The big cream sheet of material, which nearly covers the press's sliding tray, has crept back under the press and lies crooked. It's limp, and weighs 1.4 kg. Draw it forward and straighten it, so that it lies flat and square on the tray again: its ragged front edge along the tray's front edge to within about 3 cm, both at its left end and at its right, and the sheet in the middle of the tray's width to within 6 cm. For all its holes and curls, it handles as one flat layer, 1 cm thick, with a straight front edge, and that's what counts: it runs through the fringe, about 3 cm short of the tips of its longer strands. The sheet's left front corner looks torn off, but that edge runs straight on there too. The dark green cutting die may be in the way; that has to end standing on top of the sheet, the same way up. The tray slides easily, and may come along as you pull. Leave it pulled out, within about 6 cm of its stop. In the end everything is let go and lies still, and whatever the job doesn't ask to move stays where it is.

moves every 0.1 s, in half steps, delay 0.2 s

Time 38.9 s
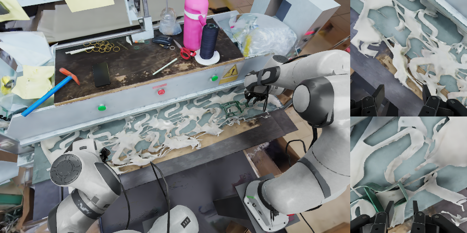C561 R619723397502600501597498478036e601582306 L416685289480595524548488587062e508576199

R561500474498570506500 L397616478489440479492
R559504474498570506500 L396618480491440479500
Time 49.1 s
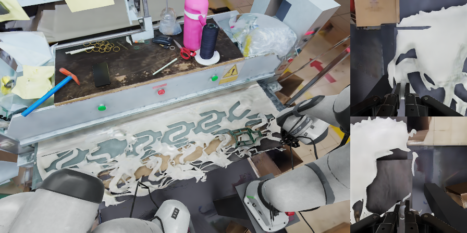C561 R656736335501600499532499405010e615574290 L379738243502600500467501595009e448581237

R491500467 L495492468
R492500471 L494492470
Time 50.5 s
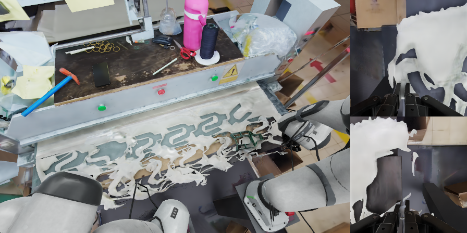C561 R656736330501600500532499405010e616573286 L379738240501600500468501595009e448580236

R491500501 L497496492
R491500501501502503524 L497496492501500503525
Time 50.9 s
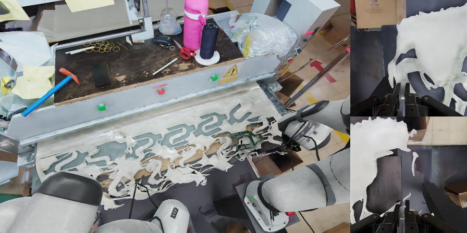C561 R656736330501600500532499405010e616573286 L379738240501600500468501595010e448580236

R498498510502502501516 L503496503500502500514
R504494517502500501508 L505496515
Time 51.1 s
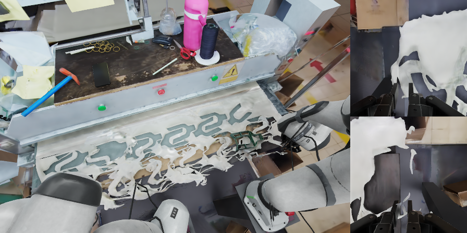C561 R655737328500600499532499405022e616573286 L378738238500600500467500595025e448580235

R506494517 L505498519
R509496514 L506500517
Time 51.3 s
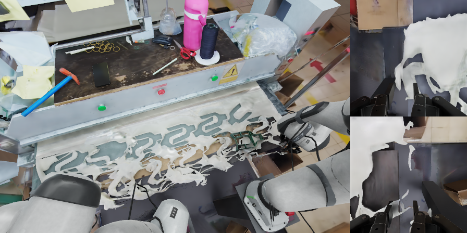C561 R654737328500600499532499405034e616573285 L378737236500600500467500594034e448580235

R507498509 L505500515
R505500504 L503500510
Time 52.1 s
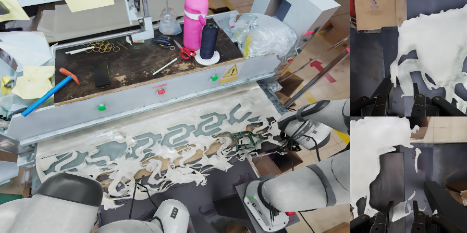C561 R654736331499600500531500405034e616573285 L378737239500600500469500595034e449580235

R515372506504504501540e541488259 L485376490501498498540
R530346511508506501535e530498244 L470362484500498500531
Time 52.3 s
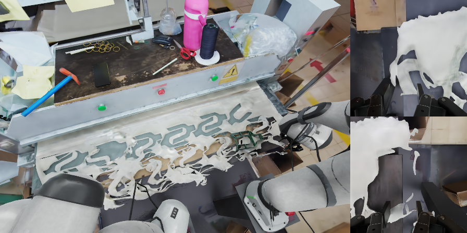C561 R655735330501600498533498406045e617573284 L378735239500600500469500595047e450579235

R545334517513508501526 L458360480498498499521
R531376514513506501517 L468404483498498499512
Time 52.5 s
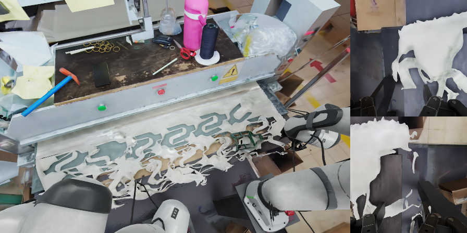C561 R656728330501600494534494406066e620571271 L377726239500600501469499595071e457576231

R512426507509504499509 L480446486
R500470500 L491484490
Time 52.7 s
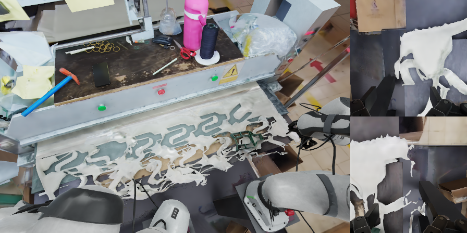C561 R660719331500600496533496406079e622571258 L375718238500600501469498595086e463573229

R498494495 L495504490494498498500
R498502493 L495506490494498498500
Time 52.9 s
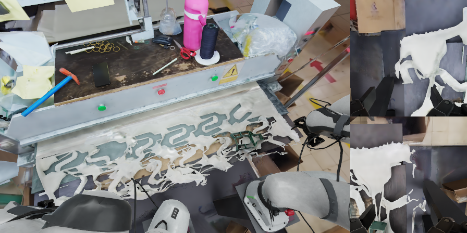C561 R661710333498600500532501405088e622572247 L373710238499600503469497595088e467572227

R498502493 L494506489494498498500
R500502494 L495506492
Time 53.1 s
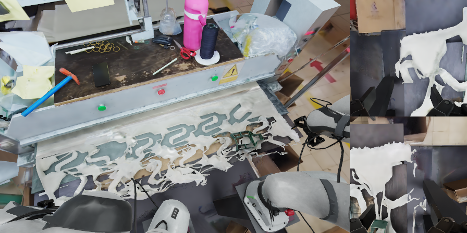C561 R661710333498600500532501405088e622572246 L373710238499600502469497595088e467572226

R500500496 L492506493
L491504496
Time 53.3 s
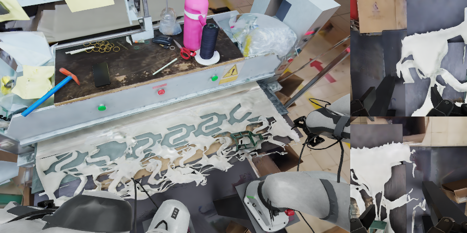C561 R661710333499600499532500405088e622572246 L373710237499600501469499595088e467572226

L492502499
L494500500
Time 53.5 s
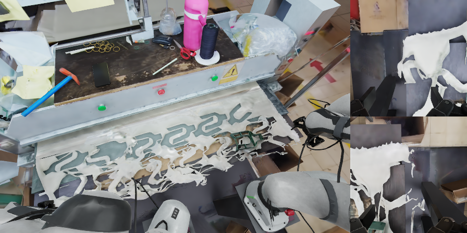C561 R661710332500600499532499405088e622572246 L373711237500600501468499595088e466572227

hold
hold
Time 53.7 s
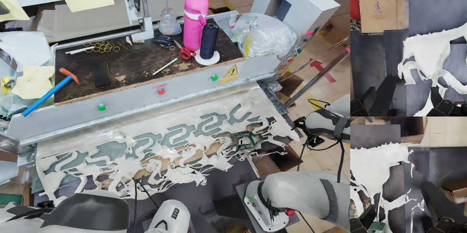C561 R661710332500600499531499405088e622572246 L372711237500600500468500595088e466572227

hold
hold
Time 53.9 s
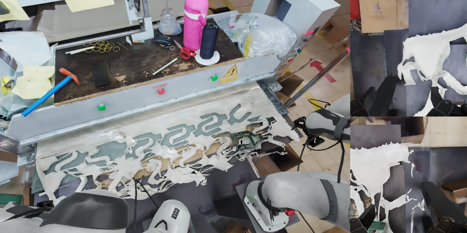C561 R661710332500600499531499405088e622573246 L372711237500600500468500595088e465572227

hold
hold
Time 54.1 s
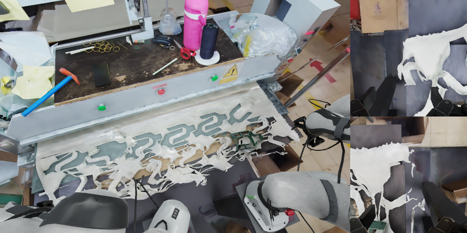C561 R661710332500600500531500405088e622573245 L372711237500600500468500595088e465573227

hold
hold
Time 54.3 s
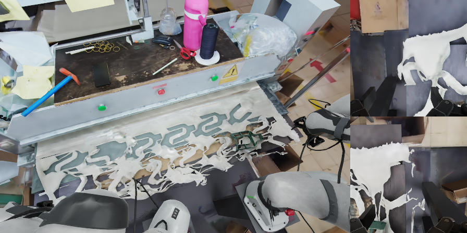C561 R661710332500600500531500405088e622573245 L372711237500600500468500595088e465573227

hold
hold
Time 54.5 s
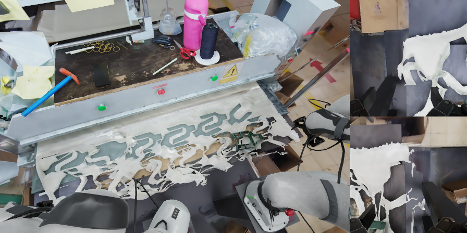C561 R661710332500600500531500405088e622573245 L372711237500600500468500595088e465573227

hold
hold
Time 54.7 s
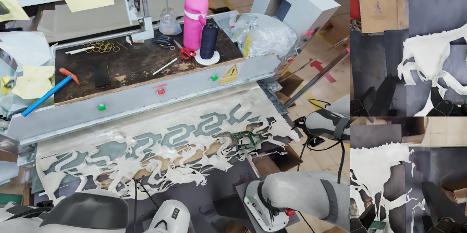C561 R661710332500600500531500405088e622573245 L372711237500600500468500595088e465573227

hold
hold
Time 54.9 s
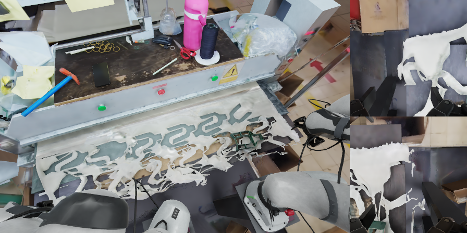C561 R661710332500600500531500405088e622573245 L372711237500600500468500595088e465573227

hold
hold
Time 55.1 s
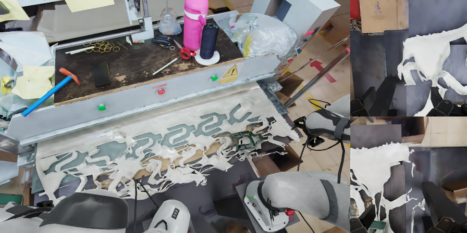C561 R661710332500600500531500405088e622573245 L372711237500600500468500595088e465573227

done
